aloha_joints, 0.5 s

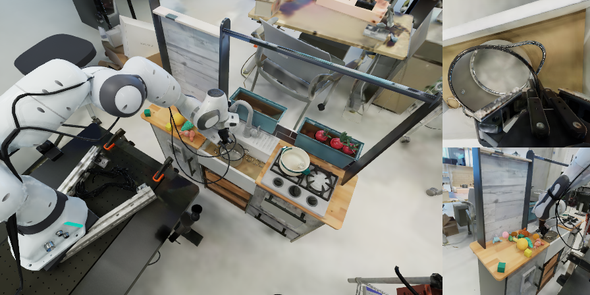R joints -1 78 -16 -73 12 150 -3, 646 -188 -40, -5 -17 -98, 19 97 -17, 6. Camera 134 -515 926, 44 29 -85, 56 -83 0
[-0.009, 1.369, -0.288, -1.279, 0.217, 2.613, -0.058, 0.07]

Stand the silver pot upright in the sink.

[-0.037, 1.398, -0.263, -1.227, 0.228, 2.584, -0.066, 0.38]
